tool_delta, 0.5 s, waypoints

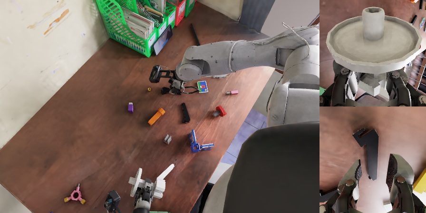R 59 873 430, -24 97 7, 26 0 96, 40. L -49 814 13, 8 66 75, 33 -73 60, 28. Camera 903, 0 93 36, 100 0 0

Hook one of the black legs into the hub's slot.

R502498515501501500494 L500500500500499499472
